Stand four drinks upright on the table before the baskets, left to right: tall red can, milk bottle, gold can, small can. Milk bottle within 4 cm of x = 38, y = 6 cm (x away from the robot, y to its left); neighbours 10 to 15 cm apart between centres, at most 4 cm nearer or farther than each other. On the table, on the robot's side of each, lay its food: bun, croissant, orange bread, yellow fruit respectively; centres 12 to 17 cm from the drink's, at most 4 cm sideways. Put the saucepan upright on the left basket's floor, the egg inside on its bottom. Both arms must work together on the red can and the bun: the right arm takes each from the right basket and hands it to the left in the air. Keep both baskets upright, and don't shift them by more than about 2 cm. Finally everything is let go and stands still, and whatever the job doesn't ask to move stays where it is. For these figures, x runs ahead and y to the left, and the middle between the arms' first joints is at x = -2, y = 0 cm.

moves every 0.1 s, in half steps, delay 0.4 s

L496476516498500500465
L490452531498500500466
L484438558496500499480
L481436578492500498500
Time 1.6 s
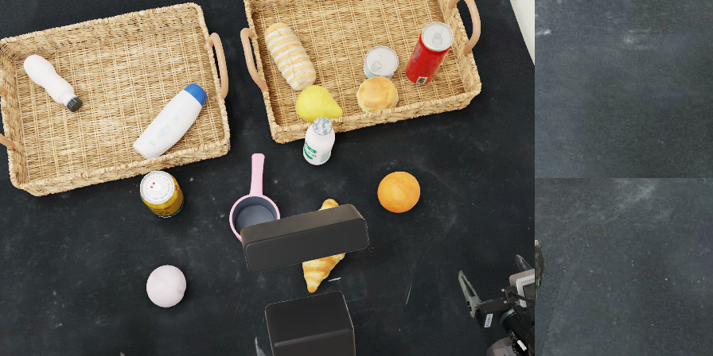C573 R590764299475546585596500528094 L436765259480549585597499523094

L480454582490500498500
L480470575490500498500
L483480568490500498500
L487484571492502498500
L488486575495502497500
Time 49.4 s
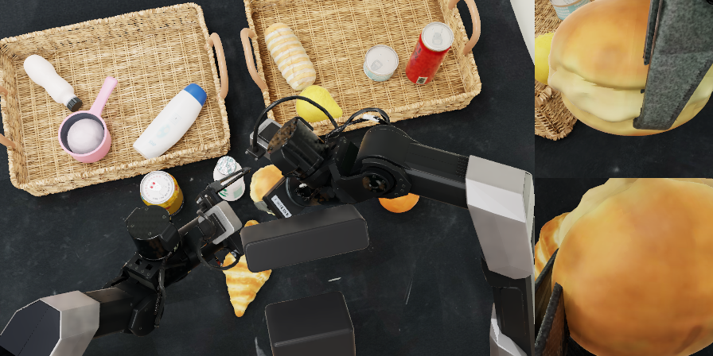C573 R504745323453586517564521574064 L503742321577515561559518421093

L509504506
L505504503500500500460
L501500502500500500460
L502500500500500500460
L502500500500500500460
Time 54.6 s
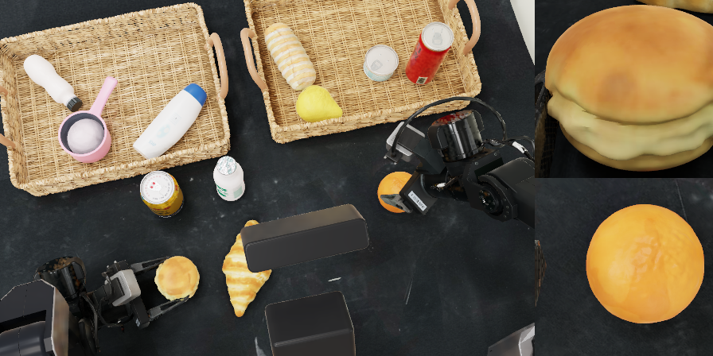C573 R557763335460586530561501579093 L466780294587526542544500410067

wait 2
R505528497500498498500 L500500500500502500527
R508554492 L498498500500502500527
R509576490 L496496501498500500522
R504582491 L496492501
R504572493 L489480495
R501560494 L481470493
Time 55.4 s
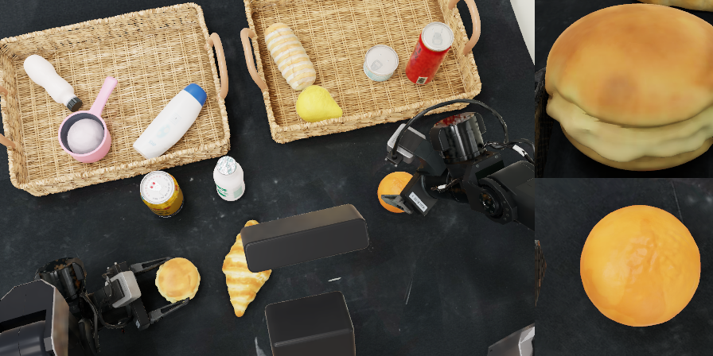C573 R557766334459585532560499580093 L466780293587526541543499410089

R500534498499500498460 L478464497
R501518496498500500460 L480462499
R500506498498500500460 L480462507
R500504500498500500460 L480462514500496502500
R500502500500500500460 L483468519497490503500
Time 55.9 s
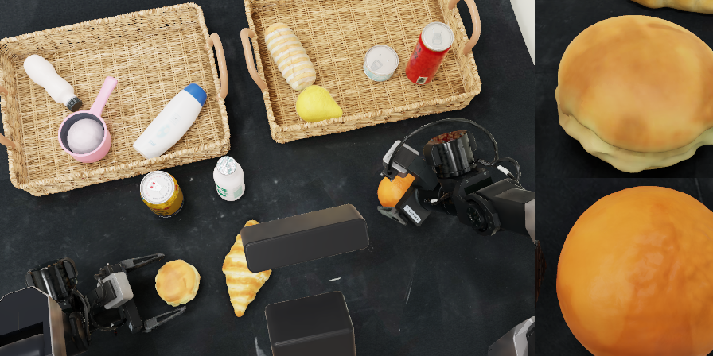C573 R558780334460586531560499580080 L462777292587526541543498410093

R500502498500500500460 L489472518496484507500
R500482500 L493474521495480511500
R500464500 L494472523495476511500
R500438502 L497472530495474511500
R497420505 L498474534493474513500
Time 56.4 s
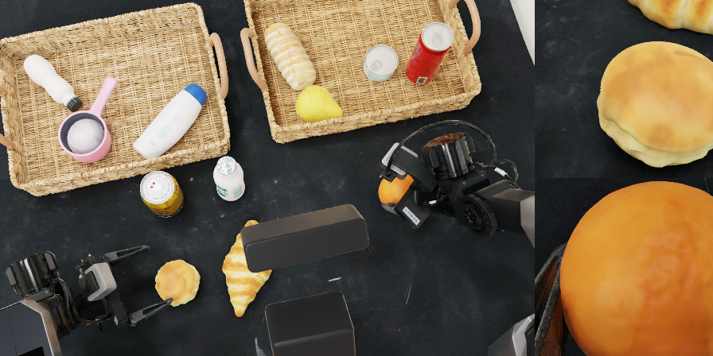C573 R558781333459586531560500580065 L458770295584529546550495413093

R495438505 L501480521496486509500
R493468504 L502480525496484507500
R496492501 L499484537487472509500
L502478542489472512500
L504476542491472512500
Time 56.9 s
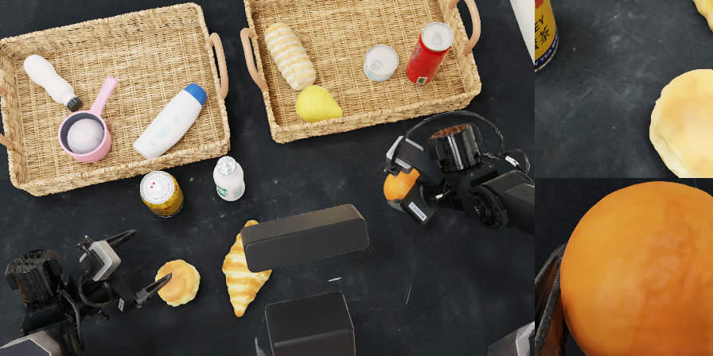C573 R558769334460586530560499580065 L456765302569540560568494427093

L504480544489472512500
L506482543487472509500
L506484545487472509500
L508486543485474511500
L508492541485476511500
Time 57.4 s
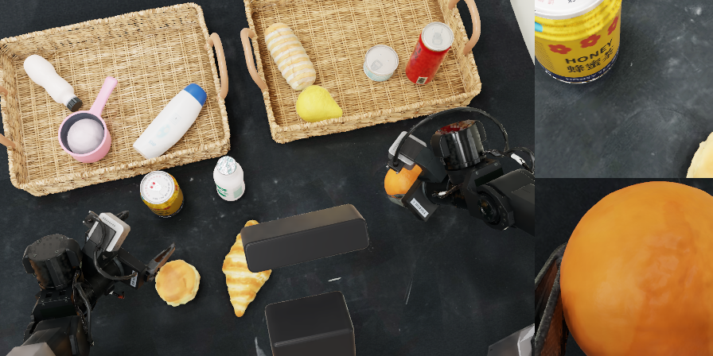C573 R558768334459586531560499580065 L455762313546554571586493450093

L508494535488480507500
L508500527488484505500
L507502514493492504500
L505502512493496504500
L502504511492492506500
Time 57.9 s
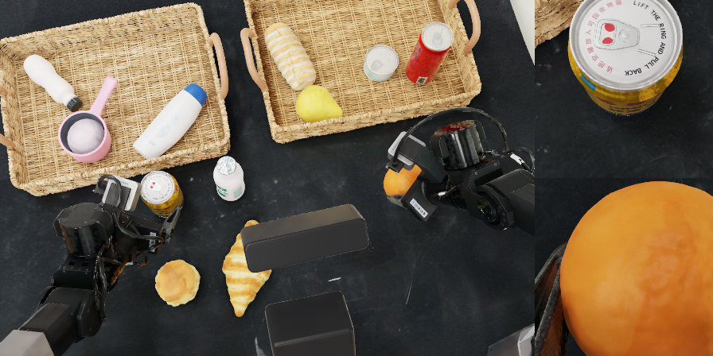C573 R558768334459586531560499580065 L455759323522564574597496475093

L503500513492492506500
L505502512493494504500
L503500513493492504500
L503502511492492506500
L504504507495498505500
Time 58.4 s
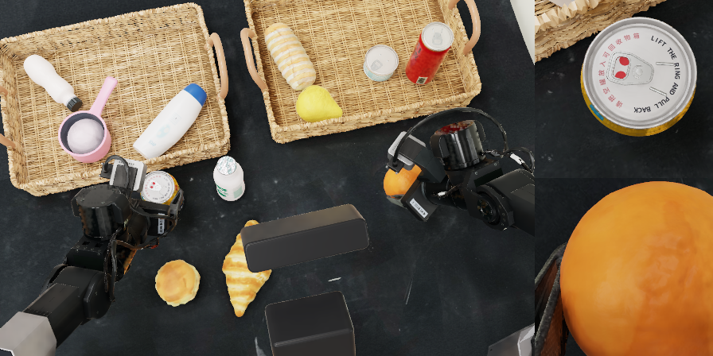C573 R558768334459586531560499580065 L456758327513568572599498485093

L504504501
L503504497
L501502496
L501502496
L501502496
